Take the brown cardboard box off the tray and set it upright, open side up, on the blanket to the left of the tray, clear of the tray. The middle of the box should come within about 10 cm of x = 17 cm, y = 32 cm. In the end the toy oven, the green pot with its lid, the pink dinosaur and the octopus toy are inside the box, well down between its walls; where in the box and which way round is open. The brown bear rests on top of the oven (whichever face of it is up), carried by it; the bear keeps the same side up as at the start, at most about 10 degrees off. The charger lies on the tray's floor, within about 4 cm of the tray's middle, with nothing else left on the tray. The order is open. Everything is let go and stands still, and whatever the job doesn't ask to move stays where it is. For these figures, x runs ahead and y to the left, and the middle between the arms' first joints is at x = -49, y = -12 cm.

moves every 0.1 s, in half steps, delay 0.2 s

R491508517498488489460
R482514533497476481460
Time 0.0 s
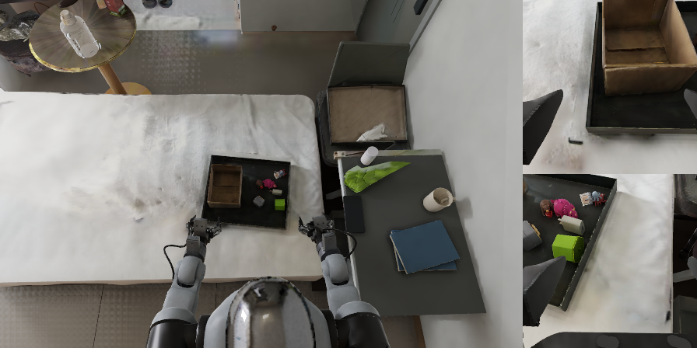C566 R551823348486555582598498519099e578775201 L444827345507557582600501491098e424777196

R476516544498470477466
R476520544496470477485e574506583
R476520544496470477495e571502588
R476518542496470475500
R474520542496470477500
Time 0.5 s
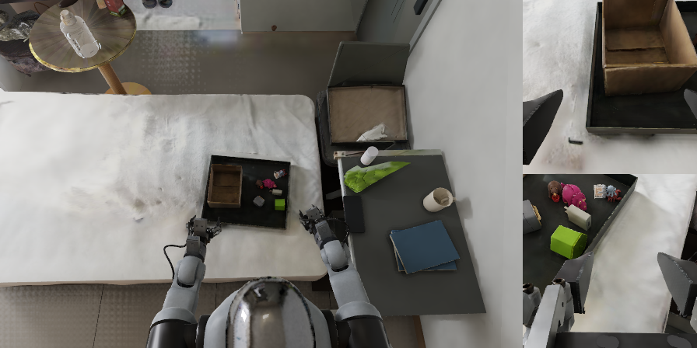C566 R546827357478561576589480542055e590776216 L444827345507557582600501491098e424777196

R474520542496470477500
R480522543496470475500
R478520543496470477500
R480520543496470477500
R480520543496470475500
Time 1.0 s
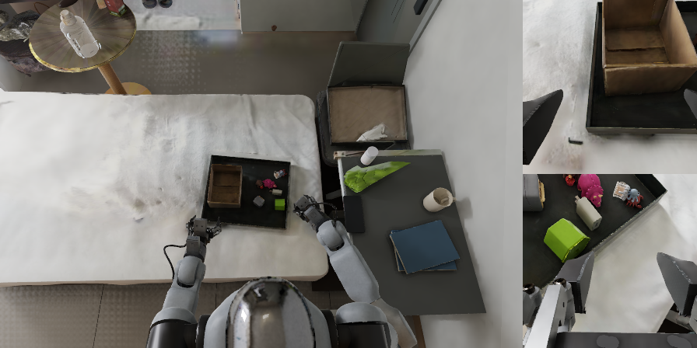C566 R539831368472569567568465565055e601775239 L444827345507557582600501491098e424777196

R480520543496470475500
R478520545496470475500e493488584
R480520545496472475500e485490581
R476520544496472479500
R476520542496470477500
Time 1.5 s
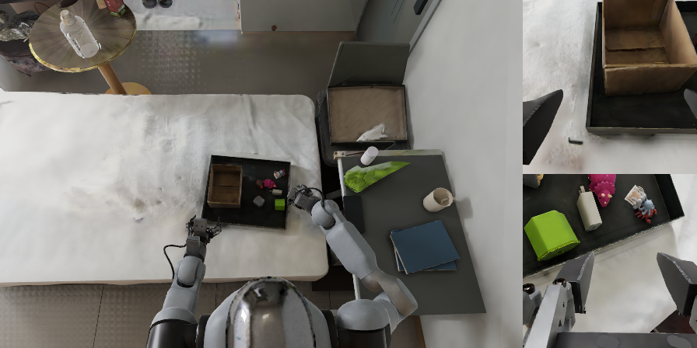C566 R534836378472577557539455580055e603771262 L444827345507557582600501491098e424777196

R480520543496470475500
R476520542496470477500
R480520545496472477500e459484572
R482522543496472475500e453484569
R478520543496472477500
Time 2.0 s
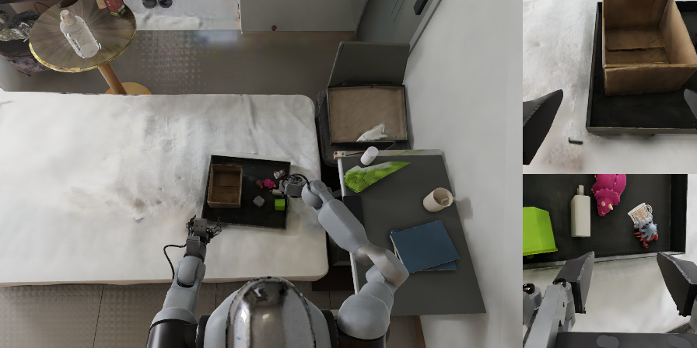C566 R529841389475585547505453588055e597765282 L444827345507557582600501491098e424777196

R483518540496474479500
R488516534497478481500
R491516527497484483500
R496510513497492491500
R496506511497492493500
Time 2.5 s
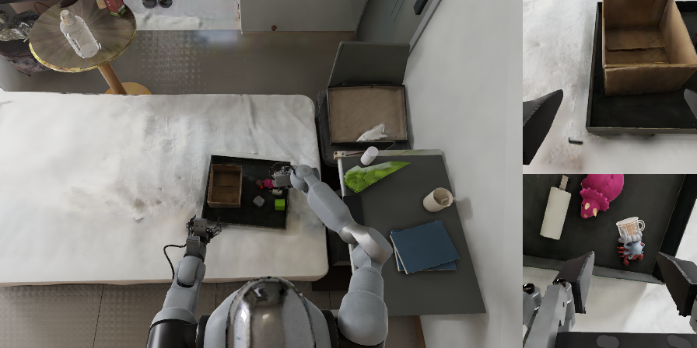C566 R524845398481590540478457587055e586761296 L444827345507557582600501491098e424777196

R498508512497490491500
R491506515499490492500
R492506513499492492500
R494508511499492494500
R494506511499490494500
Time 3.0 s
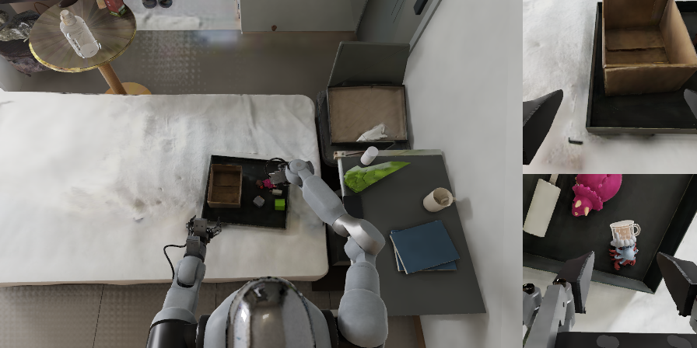C566 R523847401484591537469459586055e581758301 L444827345507557582600501491098e424777196

R498504510499494494500
R497502506
hold
hold
hold
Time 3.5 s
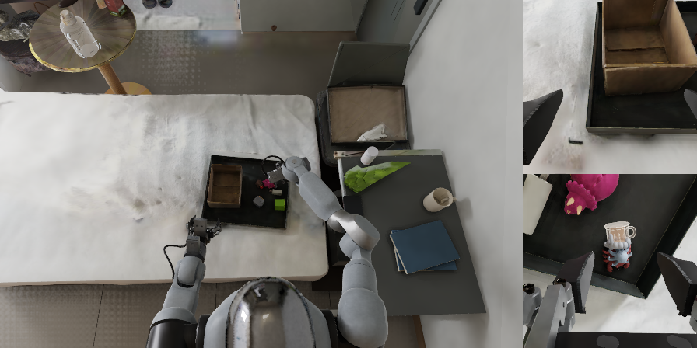C566 R522848403485592536464461585055e577757304 L444827345507557582600501491098e424777196

hold
R497520506498498500500
R494536509
R498538510498498500500
R503532509
R504524511
R503520509
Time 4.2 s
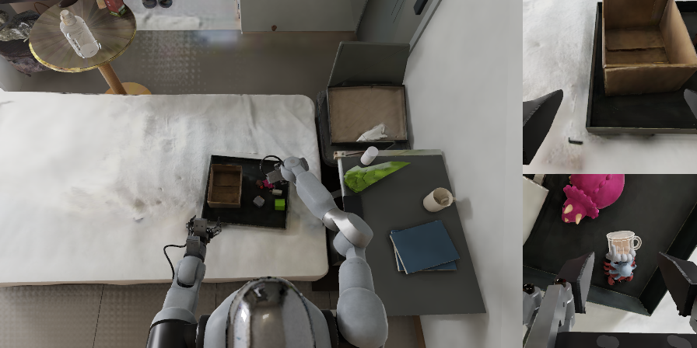C566 R520854405484592535462462584055e572757306 L444827345507557582600501491098e424777196

R501518506
R501516506
R501514506
R501512506
R501512506
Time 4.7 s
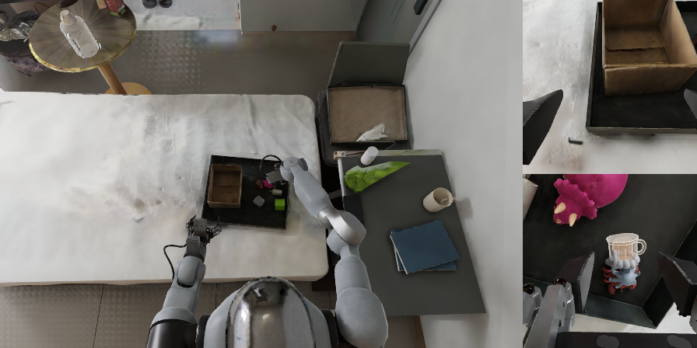C566 R520859407484592535462462584055e567756307 L444827345507557582600501491098e424777196

R500508502500500498494
R502502500500500498494
R500500502502502500487
R500500502502502500487
R500500500500500500487e505494505
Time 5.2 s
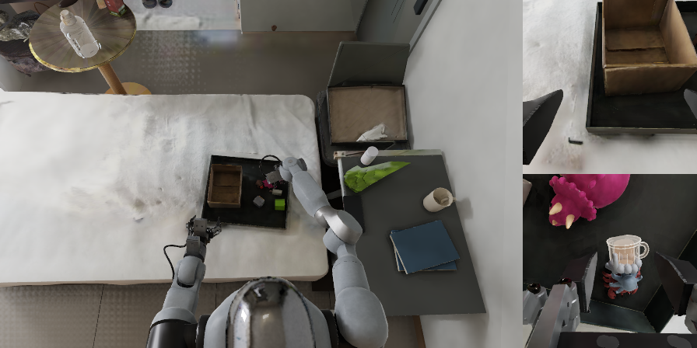C566 R520860407485592535462462584047e564756308 L444827345507557582600501491098e424777196

R502502498500500500487e505494505
R508498503502500498487
R504500503500500500487
R496500499500500502494
R498500500500500502494
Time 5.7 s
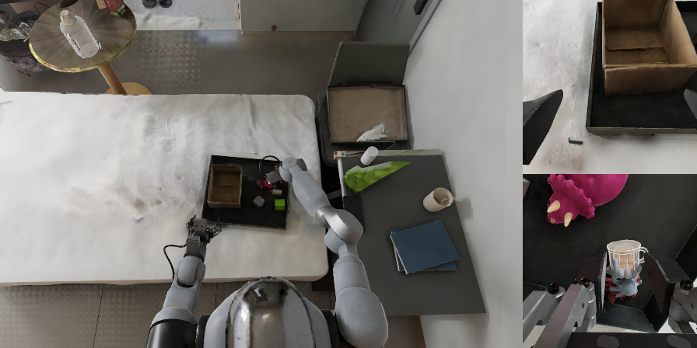C566 R520860407485592535462462584034e565755308 L444827345507557582600501491098e424777196

R498500500500500500494
R502500500500500500504
hold
hold
hold
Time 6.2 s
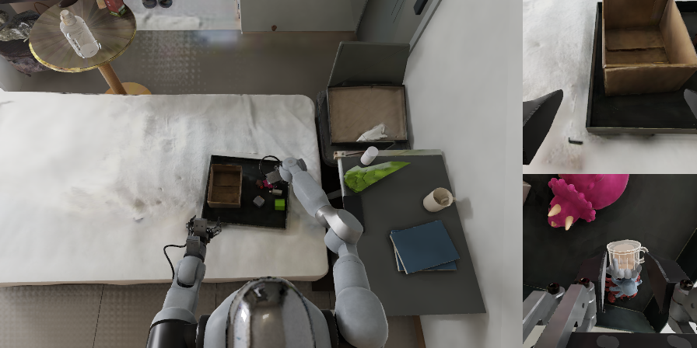C566 R520860407485592535462461584034e566755308 L444827345507557582600501491098e424777196

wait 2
R482468497
R465436494
R435424486501502504500
R418428481501504508500
R419448475498508512500
R430464473498510514500
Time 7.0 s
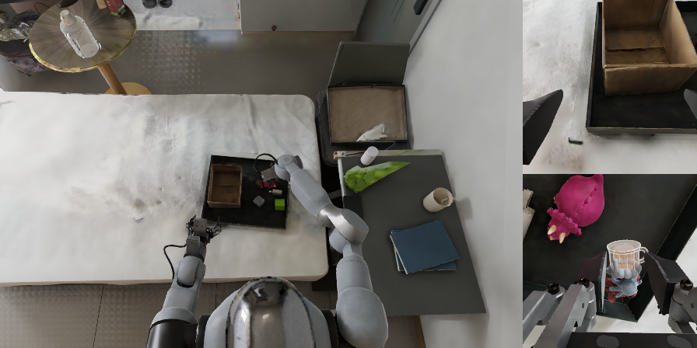C566 R511847405484592536465461585034e569755308 L444827345507557582600501491098e424777196

R432474469497512516500
R428472469497512516500
R428472471497510516500e495508495
R428470471497510516500e492506497
R434472472498512514500
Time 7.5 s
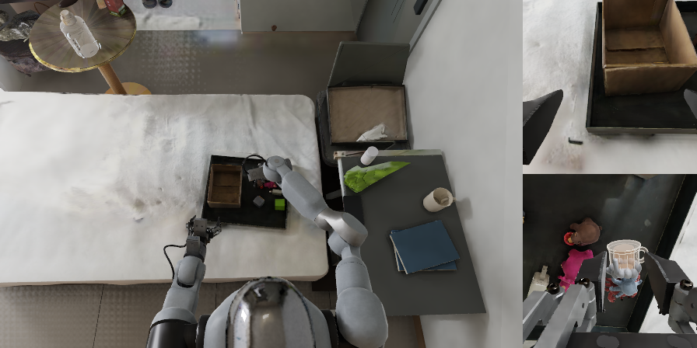C566 R494839398476590536480460589034e568757306 L444827345507557582600501491098e424777196

R428470471498512514500
R428470471499510516500
R430470473499510516500
R434472472497512516500
R430470471497512516500
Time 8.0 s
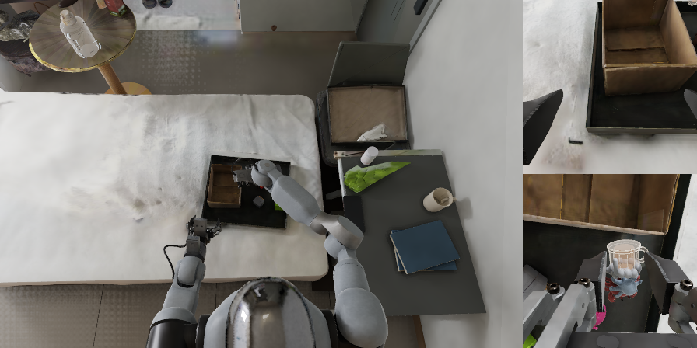C566 R479832392470588537495459591034e564760304 L444827345507557582600501491098e424777196

R430474471497512516500
R428478471497512516500
R439510477497512516500
R453538481497512516500
R480568488494510509500
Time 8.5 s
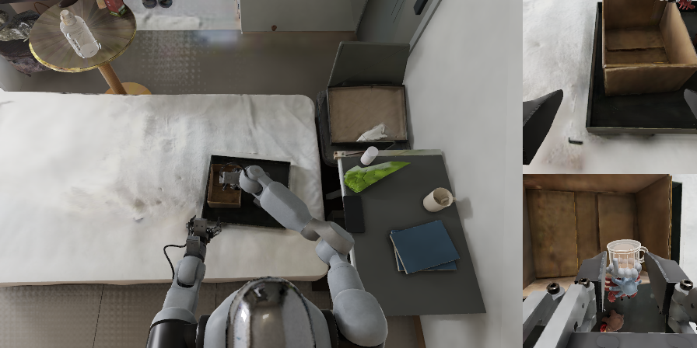C566 R462827387462583540511461591034e558765299 L444827345507557582600501491098e424777196

R494576497495506505500
R500570500
R502562498
R498548498
R498528498
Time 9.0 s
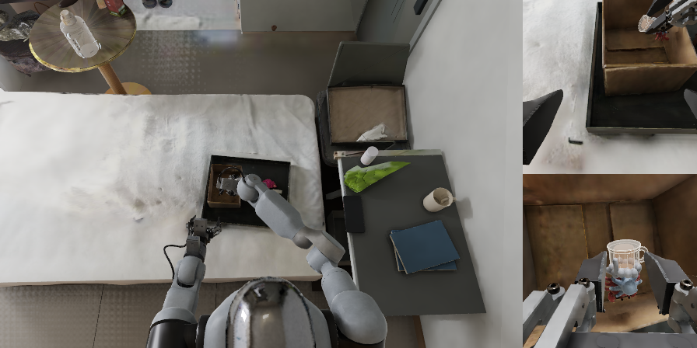C566 R460843387460582541516463591034e552769295 L444827345507557582600501491098e424777196

R500522498
R496520501
R496522499
R498520500
R498516500
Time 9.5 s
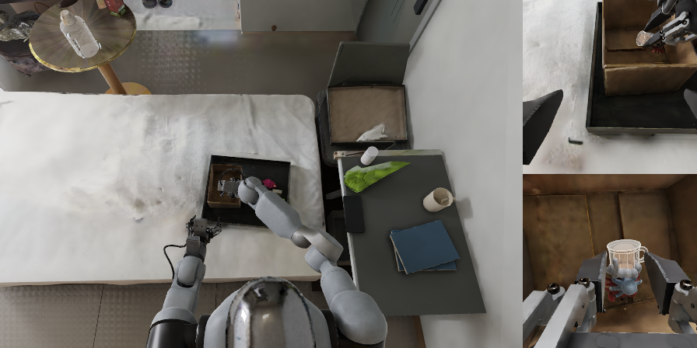C566 R460849387460583540517464592034e551768296 L444827345507557582600501491098e424777196

R498516500
R496514497
R498514500
R496508499
R498504500500500498521
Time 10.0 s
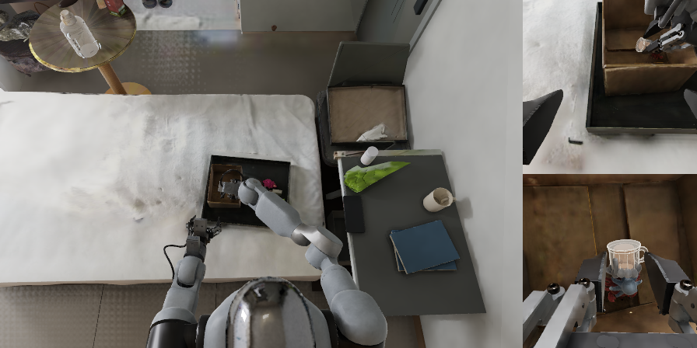C566 R460853387460583540517464592034e551766298 L444827345507557582600501491098e424777196

R496500497500500500521
R496500497500500500516
R496500497
hold
hold
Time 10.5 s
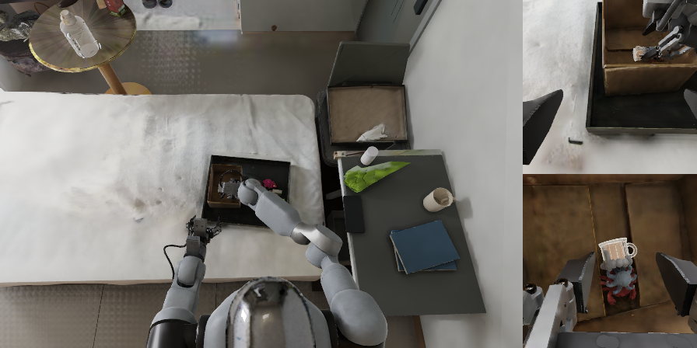C566 R460853387460583540517463592054e551765299 L444827345507557582600501491098e424777196

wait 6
R504470499
R507440495498500500500
R504444499
R518446501498498502500 Le481496505
R540448495494498501500 Le477494504
R550440503496500501500
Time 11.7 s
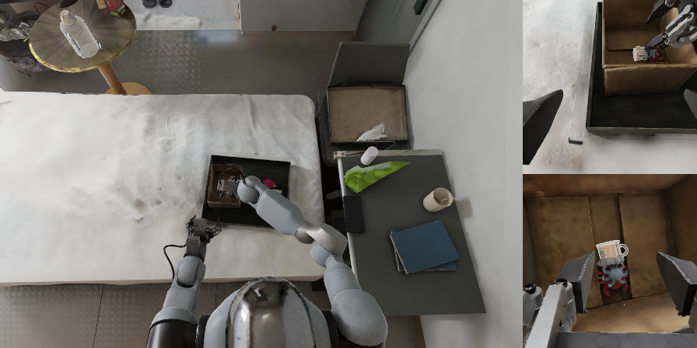C566 R461844384460584538517466593054e558764300 L444827345507557582600500491098e424777196

R551450499496498501500e565478514
R556462496496498501500e565478510
R569478498496500499500
R568486494494498499500
R570488494494498501500 L523506510495506503464e475504528
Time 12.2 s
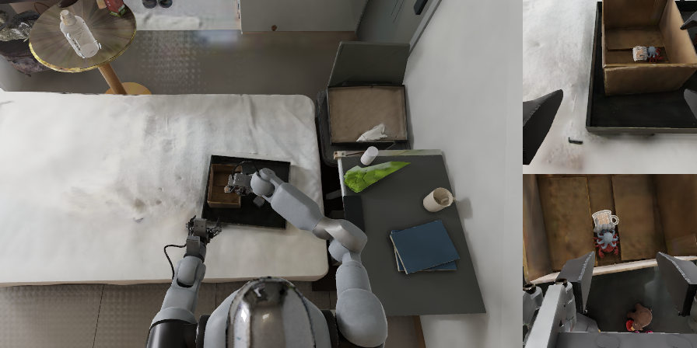C566 R476834384460585533517471594054e572761301 L444827345507557582600501491098e421777198

R569488498 L547510521489514506464e470514553
R571490499496500501500 L560510527487518506473
R567492492494500501500 L562512528487516506491
R570490496494500499500 L562514528486516508500
R570490494494498501500 L564514528486518508500e407486621
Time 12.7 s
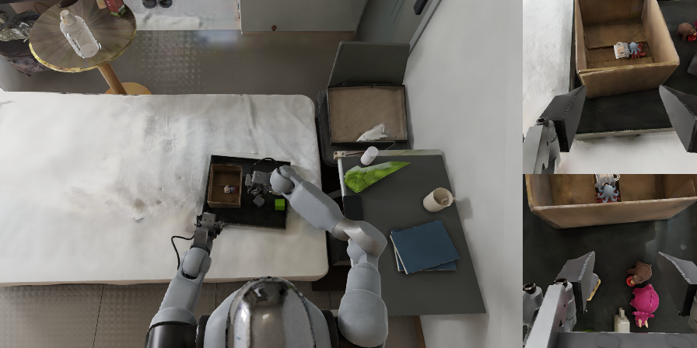C566 R493832382459587528516476596054e586758299 L455829350513565575598504480063e414778211

R572490497 L564514528486518508500e362456658
R573490499496500499500 L550516529486518512500
R568492494494500501500 L562514529486520510500
R568490496494500501500 L558514529486518510500e459450649
R573490499494500499500 L552516530488518510500
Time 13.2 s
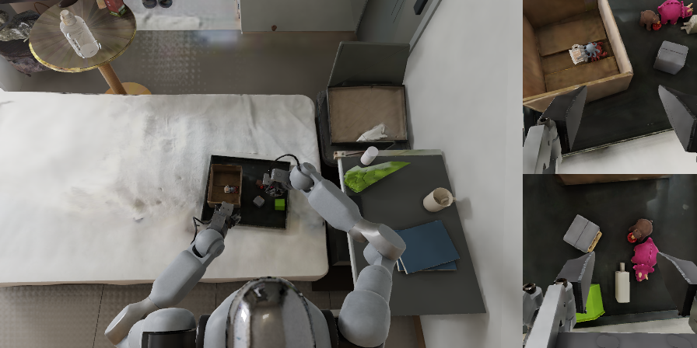C566 R510830380458588523515482597054e597754295 L473832357521575563593504464063e399773243

R572490497496500501500e534490482 L553516532488518510500
R571490499496500501500e532492479 L553522530486516510500e509446630
R574492495494500499500 L551522534488516510500e520444624
R545494500 L522516522493510507500
R540494501498500500500 L517522517493508507500
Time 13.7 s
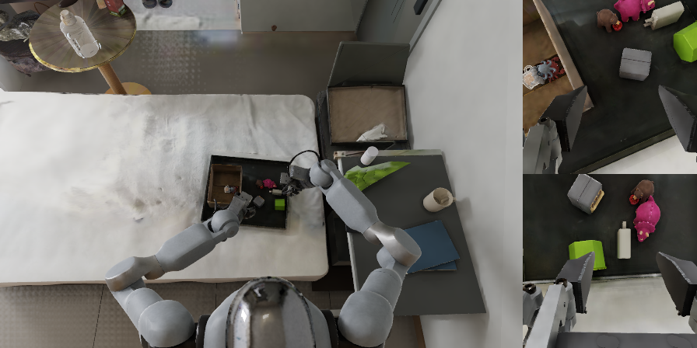C566 R527828378458589518514487598054e606751292 L488837363524583549586505449063e397762274

R541494497496500501500 L522532512491510506500
R553494501 L528528515493510505500e525474553
R532494504 L506518511495504503500
R522494502 L497520508495504503500
R523496498498498502500 L500524502495506503500e507474530
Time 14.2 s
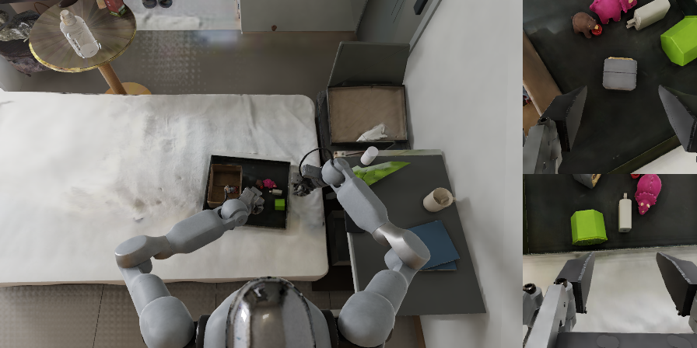C566 R536828378458589516515489598054e610748290 L493841367525587543582505442063e402755289

R529496499 L500524502495506503500e506466536
R526496503 L497518506497504504500
R520496502 L497516504497502504500
R518496501498500500500 L500518500496504501500e508474526
R520496502 L500516502e508466532
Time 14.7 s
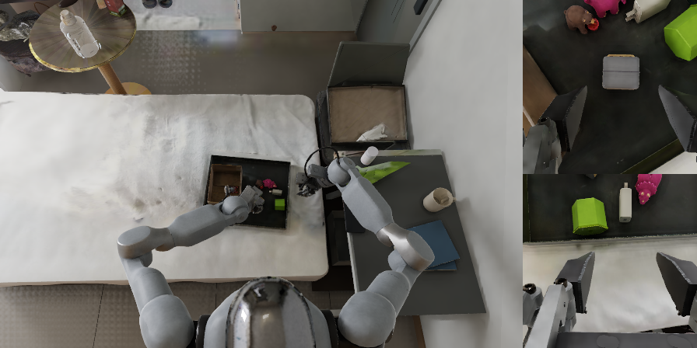C566 R540827377457589515514490599054e612747289 L494846367525589539579505439063e403750295

R520496504 L495512507499502504500
R514498501 L498510500
R508498501 L498504498e503492509
R506496501 Le501490506
R506496501
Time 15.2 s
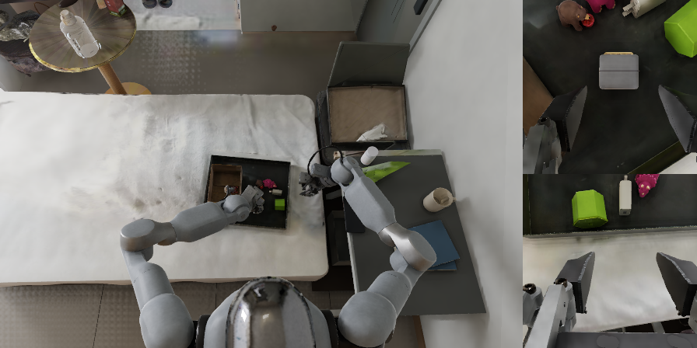C566 R543827377458590514514491599054e613746289 L494849367525590537578504437063e405746298

R506498501
R504498501
hold
hold
hold
